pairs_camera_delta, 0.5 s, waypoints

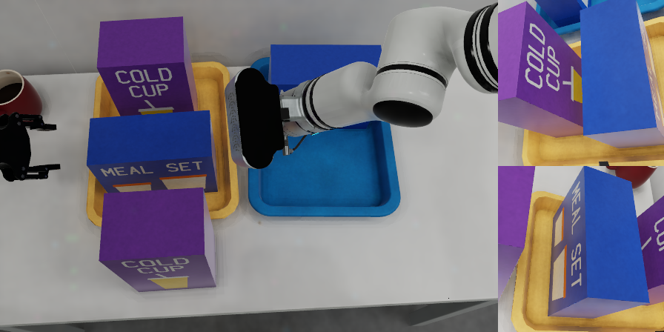R -9 -53 666, -43 6 90, -8 -100 2, 50. L -293 -27 657, 36 -3 93, 10 100 0, 51. Camera 772, 0 -42 -91

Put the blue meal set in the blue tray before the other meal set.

R: position x=+1 y=-10 z=+5 rotation rx=+1.3 ry=+0.0 rz=+0.2 grip=-1 | L: position x=-7 y=-9 z=+4 rotation rx=+0.6 ry=-0.8 rz=-0.2 grip=-1
